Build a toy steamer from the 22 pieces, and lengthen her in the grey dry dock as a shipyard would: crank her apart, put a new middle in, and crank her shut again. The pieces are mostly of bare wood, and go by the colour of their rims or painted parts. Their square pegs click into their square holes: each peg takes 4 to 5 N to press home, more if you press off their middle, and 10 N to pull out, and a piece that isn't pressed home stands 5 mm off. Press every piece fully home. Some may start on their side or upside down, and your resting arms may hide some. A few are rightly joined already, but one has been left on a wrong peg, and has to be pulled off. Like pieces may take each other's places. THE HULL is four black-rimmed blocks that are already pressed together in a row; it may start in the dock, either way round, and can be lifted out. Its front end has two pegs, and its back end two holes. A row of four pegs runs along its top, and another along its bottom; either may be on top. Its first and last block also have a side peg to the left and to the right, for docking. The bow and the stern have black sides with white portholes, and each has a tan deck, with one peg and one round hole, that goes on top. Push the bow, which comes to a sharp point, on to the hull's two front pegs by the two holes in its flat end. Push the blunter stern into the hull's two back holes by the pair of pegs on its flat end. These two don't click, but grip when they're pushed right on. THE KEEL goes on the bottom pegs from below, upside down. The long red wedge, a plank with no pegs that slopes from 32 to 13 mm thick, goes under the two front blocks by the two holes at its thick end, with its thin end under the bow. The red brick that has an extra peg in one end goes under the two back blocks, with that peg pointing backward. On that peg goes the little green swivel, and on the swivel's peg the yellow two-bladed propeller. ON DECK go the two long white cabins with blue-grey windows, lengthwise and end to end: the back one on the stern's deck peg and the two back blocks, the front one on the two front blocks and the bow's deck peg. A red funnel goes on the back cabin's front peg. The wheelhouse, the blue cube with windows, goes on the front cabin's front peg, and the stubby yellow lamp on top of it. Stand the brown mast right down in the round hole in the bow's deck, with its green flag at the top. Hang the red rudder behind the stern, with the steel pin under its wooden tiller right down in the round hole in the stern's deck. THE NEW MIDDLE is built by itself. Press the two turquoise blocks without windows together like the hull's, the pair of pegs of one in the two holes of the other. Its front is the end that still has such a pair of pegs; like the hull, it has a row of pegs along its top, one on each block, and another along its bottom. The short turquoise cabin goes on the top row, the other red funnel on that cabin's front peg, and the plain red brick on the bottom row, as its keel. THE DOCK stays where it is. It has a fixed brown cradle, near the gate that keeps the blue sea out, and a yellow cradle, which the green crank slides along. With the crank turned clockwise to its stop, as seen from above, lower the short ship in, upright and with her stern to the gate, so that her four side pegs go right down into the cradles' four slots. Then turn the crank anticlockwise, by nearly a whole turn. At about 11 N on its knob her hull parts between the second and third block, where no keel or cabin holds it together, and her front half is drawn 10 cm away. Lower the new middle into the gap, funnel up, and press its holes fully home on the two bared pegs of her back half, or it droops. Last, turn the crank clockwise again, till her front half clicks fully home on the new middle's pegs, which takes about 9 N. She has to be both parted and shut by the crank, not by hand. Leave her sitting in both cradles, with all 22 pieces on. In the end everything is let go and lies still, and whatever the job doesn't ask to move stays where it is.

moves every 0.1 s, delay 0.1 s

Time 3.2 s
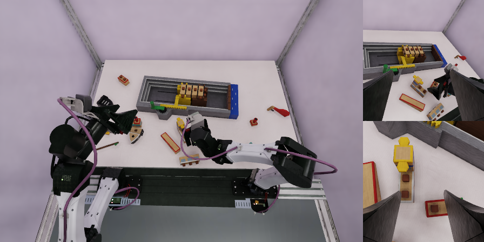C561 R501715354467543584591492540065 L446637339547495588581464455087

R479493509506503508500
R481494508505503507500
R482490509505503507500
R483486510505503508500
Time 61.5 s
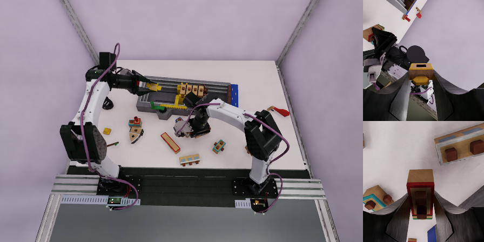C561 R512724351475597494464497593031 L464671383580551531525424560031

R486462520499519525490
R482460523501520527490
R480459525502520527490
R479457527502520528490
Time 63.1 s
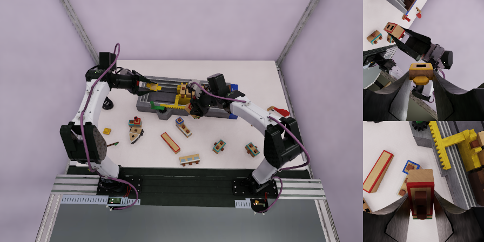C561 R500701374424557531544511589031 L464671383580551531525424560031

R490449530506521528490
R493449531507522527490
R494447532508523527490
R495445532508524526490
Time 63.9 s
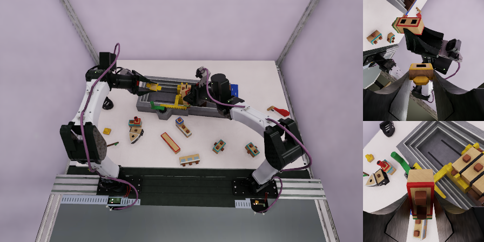C561 R495688387426531560567536565031 L464671383580551531525424560031

R499450525508522524490
R501453524507520522490
R503461521507517518490
R505468518507513514490
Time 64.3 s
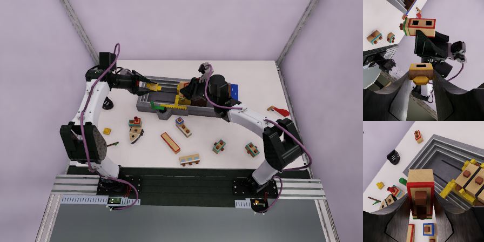C561 R493681392433519572571547553031 L464671383580551531525424560031

R505473514507510510490
R506476512508507508490
R505476509508505507490
R504476508509504506490
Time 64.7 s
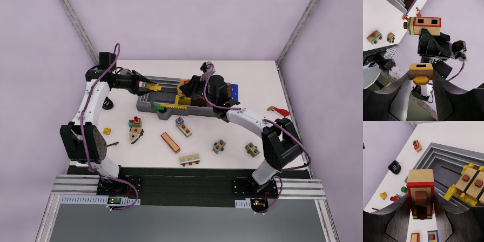C561 R494680393436517575571550549031 L464671383580551531525424560031

R504478507508504505490 L502503500505502503490
R505478507508504505490 L505506500510504505490
R504479507508503505490 L507510500516505508490
R504479507508503505490 L509513500521506510490
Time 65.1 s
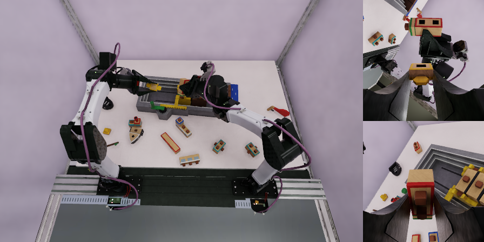C561 R494679394437517576571551548031 L465673383580551532528422556031

R504479507509503504490 L510512499525507511490
R505479507509503504490 L510510501528507512490
R505478507509503504490 L509510504530506512490
R505478506509503504490 L509511505530506512490
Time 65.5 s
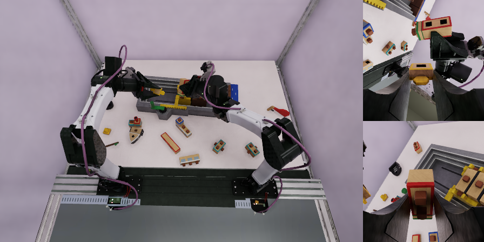C561 R494680394437517576571551548031 L469677382578552536539416537031

R505478506509503504490 L509511506531505512490
R505478506509503504490 L509510508531505512490
R505478506509503504490 L509509508532504511490
R505478507509503504490 L509508509532504511490
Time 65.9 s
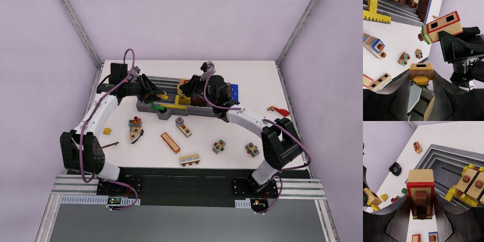C561 R494679394437516576571551548031 L472682381576550542549414513031

R504479506508503504490 L509508509533503510490
R504483505507502503490 L509506510534503510490
R504485503506502503490 L509506511534502509490
R504486503505501503490 L509504512534502509490
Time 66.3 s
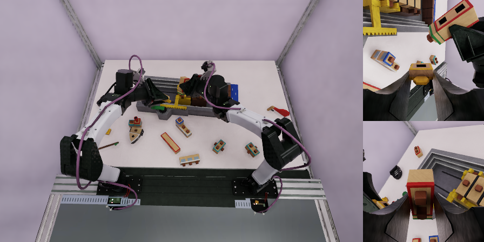C561 R494677394438514577571551549031 L475687380574545550557418489031

R504487503505501502490 L510502512534501508490
R504488502505501502490 L510501512535500507490
R503488502505501502490 L509500512534500506490
R503488502505501502490 L509498512534499506490
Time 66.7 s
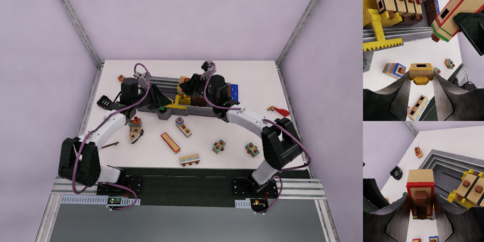C561 R494677395438513577571551549031 L479692379574537556561428467030

R503488502505501502490 L509496513534498505490
R503488502505501502490 L510495512535498504490
R503488502505501502490 L510495512535497503490
R504488502504501502490 L509494512536496503490
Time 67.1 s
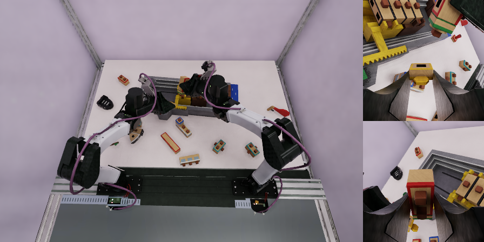C561 R494677395438513577571550549031 L483695379574526562564442449031

R504488502505501502490 L506491513528496501490
R503489502504501502490 L506493513526495501490
R503490501504501502490 L504493513523494500490
R503491501503501501490 L505496510522495500490
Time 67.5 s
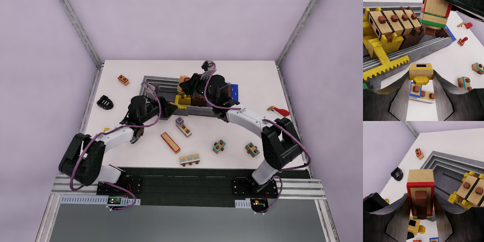C561 R494676395438512577571550550031 L486696379573513567565456438031

R503491501503501501490 L504497508518495500490
R503492501503501501490 L502495509518495499490
R503492501503501501490 L503494508518495499490
R503492501503501501490 L503496507518495499490
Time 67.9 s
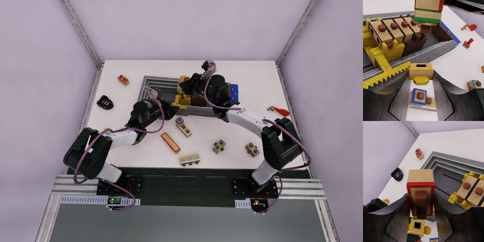C561 R494676395438511577571550550031 L487697380573505568566466433031

R503492501503501501490 L503497506516495499490
R503492501503501501490 L500493506512495498490
R503492501503501501490 L498490506509495497490
R502493500 L497489506507496497490
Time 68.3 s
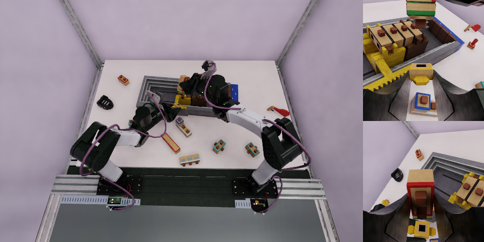C561 R494675395438510578571550550031 L489698380572499569566473430031

R502495499 L497493505505496498490
R502496499 L497497504503497499490
R502496499 L497499504502496499490
R501496499 L497500504502497499490
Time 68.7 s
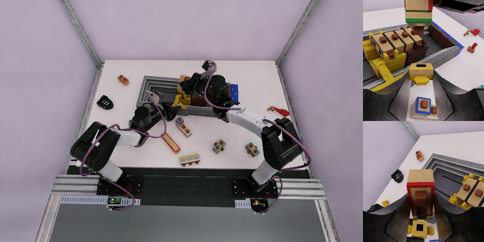C561 R494675395438510578571550550031 L489696380572496570566474430031

R501496499 L497500503502497499490
R501495499 L498500503502497499490
R501496499 L498501503501497499490
R502495499 L497501503501497499490
R501496499 L498501503501497499490
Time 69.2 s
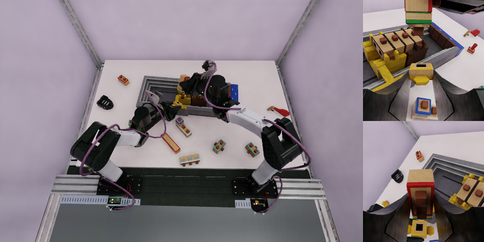C561 R494675395438510578571550550031 L489696380572496570566474430031

R501496499 L497501503501497499490
R501496499 L498501503501497499490
R502496499 L498501503501497500490
R502496499 L500501505504496500490
R501496499 L502500506507496500490
R501496499 L503497508507496499490
R501496499 L503492509506496499490
R501496499 L501486510506496498490
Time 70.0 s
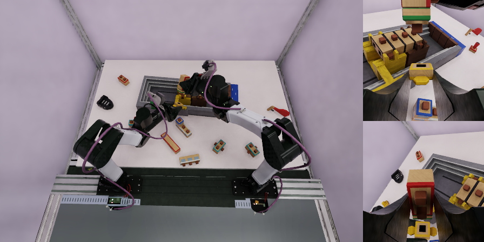C561 R494675395438510578571550550031 L490698380572496570567477430031

R501496499 L502483511505496498490
R501496499 L503480512505496497490
R501496499 L503479513505497497490
R501496499 L502481511504497498490
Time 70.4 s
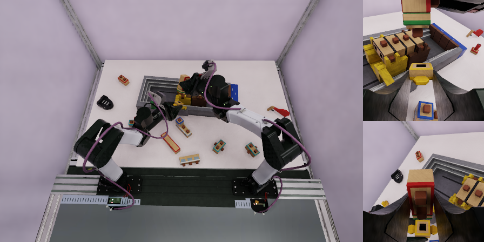C561 R494675395438510578571550550031 L490696382571493570567478429031

R501497499 L501485510503497498490
L501487508502497499490
L500487508503497498490
R500502500 L500486507503497498490
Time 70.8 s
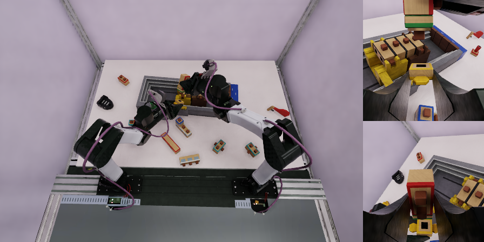C561 R494674395438509578571550551031 L491695382571494570568478430031

L500485507504497498490
L500485507504497498490
L500485507504497497490
L500484507504497497490
L500484507504497497490
L500484507504497497490
L500484507504497497490
L500484507504497497490
L500486506503497498490
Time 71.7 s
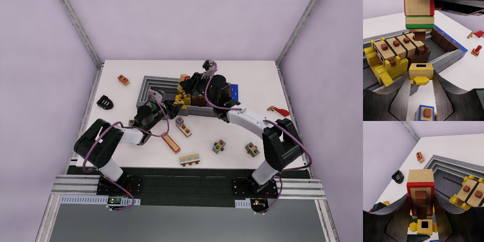C561 R494674395438509578571550550031 L491694383570493571568478430030

L500490504502498498490
L500493501
L500496500
L500496500
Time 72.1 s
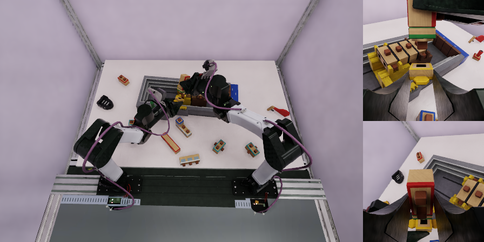C561 R494674395438509578571550550031 L491693384569492572569479431031

L500496500
L500496499
L500496499
L500496500
L500497500
L500497500
L500497500
L500497500
L500497500
L500497500
L500497500
L500497500
L500497500
L500498500
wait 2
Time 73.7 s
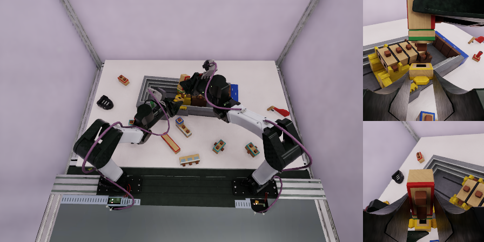C561 R494674395438509578571550550031 L491692384569491572569479431031

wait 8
L502497502
L503495504500499500490
L504493505
L504495506498498500490
L503500503497499501490
L502504501497499501490
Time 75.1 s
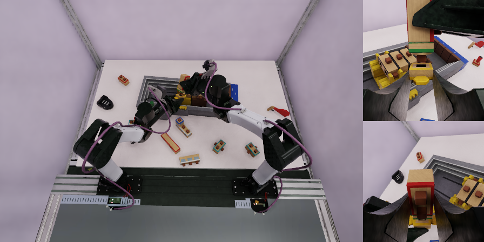C561 R494674395438509578571550550031 L492688386568488572570479431031

L501506500497500501490
L501507499497500501490
L501507499497500501490
L501507499497500501490
L501506499497500501490
L501506499497501501490
L501507499497501501490
L501506499497501501490
L501506499497501501490
L501506499
L501506499
L501506499
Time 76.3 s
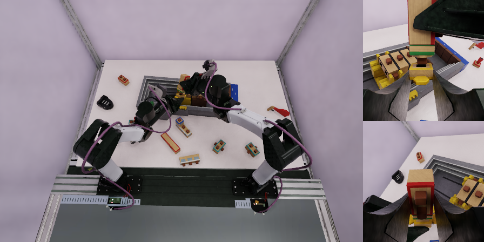C561 R494674395438509578571550550031 L492688386567489573570478432031

L501505499
L501504499
L501504499
L501503499
L501503499
L501503499
L501503499
L501503499
L501502499
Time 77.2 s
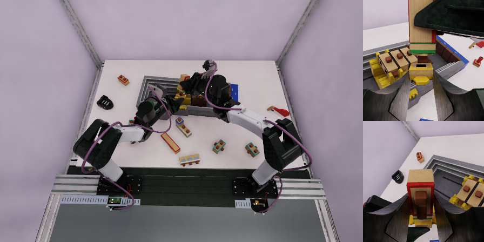C561 R494674395438509578571550550031 L492689386568490573570478432031

L501502499
L501502499
L501502499
L501502499
L501501499
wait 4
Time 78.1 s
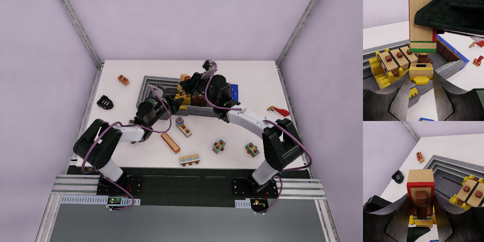C561 R494674395438509578571550550031 L492690386568491573570477433031

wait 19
L502492502502500499490
L504484505504500498490
L504483505504500498490
L503487504503500498490
L502492502
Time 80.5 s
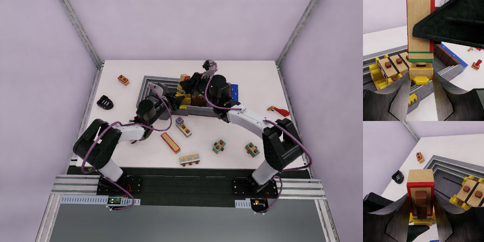C561 R494674395438508578571550550031 L493686388568489573570478432031

L502491502503500498490
L501491502503499498490
L501491501503500498490
L501490502503500498490
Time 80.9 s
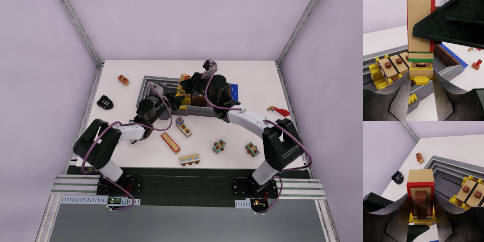C561 R495674395439508579571550550031 L493686388568489573570478432031

L502488502504500498490
L502488502504500498490
L502489502504500498490
L501489502504499498490
L501489502504499498490
L501489501504500498490
L502489501504500498490
L502489501504500498490
L502489501504500498490
L502489501504500498490
L502489501504500498490
L502489501504500498490
L501489501504500498490
L501489501504500498490
L502489501504500498490
L501489501504500498490
R493520490493495497490 L499477503509499495490
R486539480487491494490 L496464505514498492490
R483555470481487491490 L494449506518497489490
R480571461476484488490 L492434506522496486490
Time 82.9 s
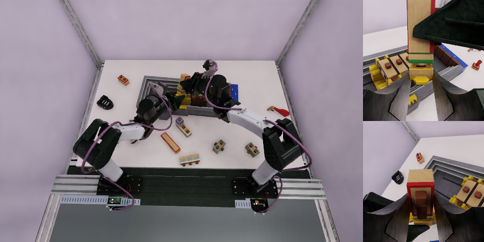C561 R494674395438509578570550551031 L493685388568488573570478432030

R480576458474483487490 L493431505523496485490
R479579455473482487490 L492426505525496484490
R479579455473482487490 L492426505525496484490
R480579455473482487490 L492426505524496484490
R480579455473482487490 L492427504524496484490
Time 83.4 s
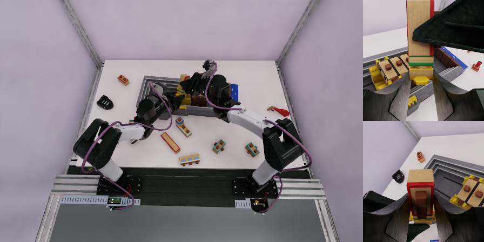C561 R494674395438509578570550551031 L493685388568488573570478432031

R480579455473482487490 L491427504524496485490
R486554471482489491490 L495450503517498489490
R493529487491495495490 L500474502510500494490
R499510497497499498490 L502489501505501498490
R506492507503504501490 L504505500499503501490
R504496505502503500490 L504502500500502500490
R503499503501502500490 L503499501501502500490
L503499501
L501499502
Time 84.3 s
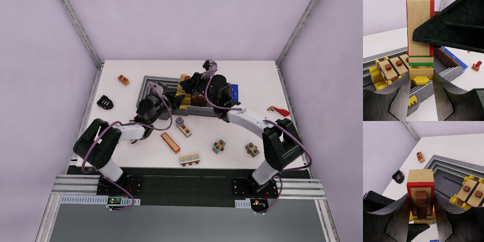C561 R494674395438509578570550551031 L493685388568488573570478432031

L502499501
L502499500
L502499500
L502499500
L502499500
L503499500
L503499500
L503500500
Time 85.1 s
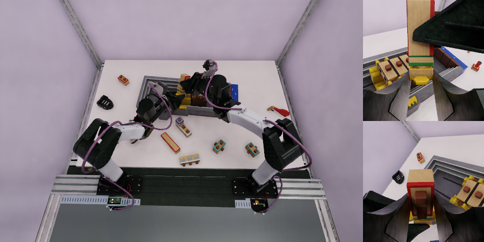C561 R494674395438508578570550551031 L493685388568488572569478431031

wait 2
L501500500
L500500500500500500490
L500500500500500500514
L500500500500500500507
L498500498500500500523
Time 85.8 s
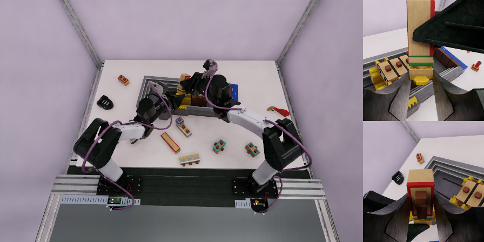C561 R495673395439508578571549551031 L494684388569486571568479430040

L496505497499499501514
L489511490497499502512
L484513485497498502500
L483514484496498502500
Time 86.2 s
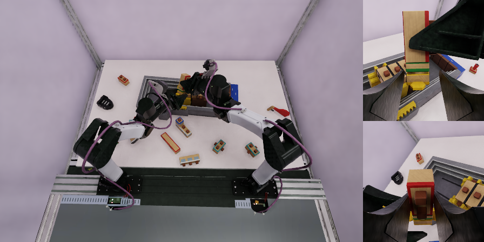C561 R495674395439508579571549551031 L494682387569484570567479429053

L482516485496498502500
L483518488496498502500
L482521488495498503500
L483521489495498503500
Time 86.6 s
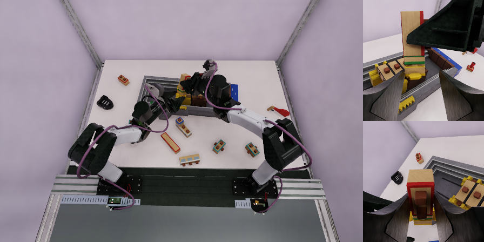C561 R495674395439508579571549550031 L490681383569483570567480429053

L485518490495498502500
L487518491495498502500
L487520491494498503500
L486521491494497503500
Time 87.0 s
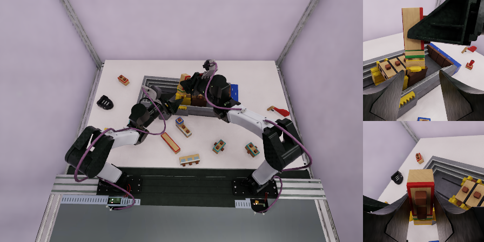C561 R495674395439508579571549550031 L489681381570482569567480428053

L487521492494497503500
L488522495494497503500
L490523497493497503500
L491523498493497503500
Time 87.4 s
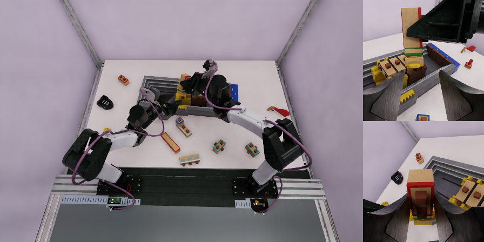C561 R495674395439508579571549550031 L487680380570482569567481428053

L491523497493497503500
L492523497493498503500
L492523497493498503500
L492523497494498503500
L491523498494497503500
L491523498494497503500
L491523498493497503500
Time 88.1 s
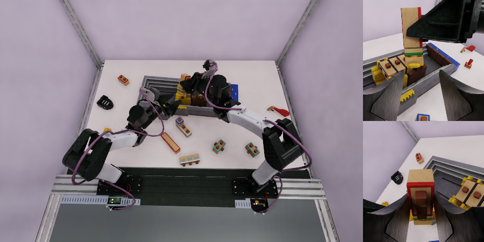C561 R495674395439508579571549550031 L487680380570481569566481428053

L491523498493497503500
L491523498493497503500
L491523498493497503500
L491523498493497503500
L491523498493497503500
L493520499494497503500
L496513500496498502500
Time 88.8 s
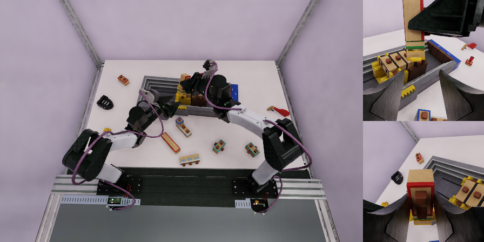C561 R495674395439508579571549550031 L486684379570485570567480429053

L497507501497498501500
L498504501
L498504501
L498504501
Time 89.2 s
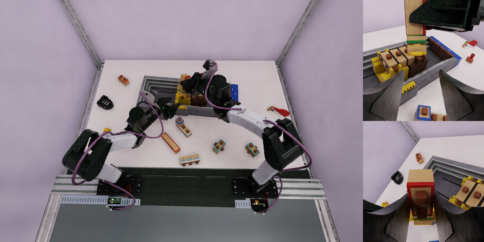C561 R495674395439508579571549550031 L486685379570486570567479429053

L498504502
L498504502
L498504502
L498504502
L498504502
L498504502
L498504502
L498503501
